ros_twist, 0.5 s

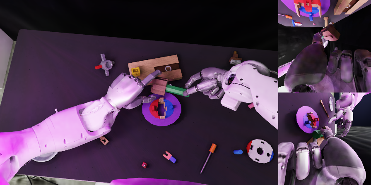R 469 -87 151, -47 70 -53, -59 20 79, 23, tips -45 -80 198, -43 -113 199, -24 -78 97, -4 -79 90, 16 -86 80. L 477 28 167, 45 -66 -60, 75 -9 65, 79, tips -55 57 197, -55 150 197, -24 82 99, -5 83 92, 16 87 82. Camera 238 50 953, 26 3 -97, 11 -99 0

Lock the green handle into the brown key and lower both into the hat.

right_twist: {linear: {x: 0.000, y: 0.000, z: 0.000}, angular: {x: 0.00, y: 0.00, z: 0.00}}
right_gripper: {position: 0.000}
right_thumb: {thumb_x: 0.000, thumb_y: 0.000, thumb_z: 0.000}
right_index: {index_x: 0.000, index_y: 0.000, index_z: 0.000}
right_middle: {middle_x: 0.000, middle_y: 0.000, middle_z: 0.000}
right_ring: {ring_x: 0.000, ring_y: 0.000, ring_z: 0.000}
right_little: {little_x: 0.000, little_y: 0.000, little_z: 0.000}
left_twist: {linear: {x: -0.006, y: 0.008, z: 0.021}, angular: {x: 0.00, y: 0.00, z: 0.00}}
left_gripper: {position: 0.081}
left_thumb: {thumb_x: 0.000, thumb_y: 0.000, thumb_z: 0.000}
left_index: {index_x: 0.000, index_y: 0.000, index_z: 0.000}
left_middle: {middle_x: 0.000, middle_y: 0.000, middle_z: 0.000}
left_ring: {ring_x: 0.000, ring_y: 0.000, ring_z: 0.000}
left_little: {little_x: 0.000, little_y: 0.000, little_z: 0.000}
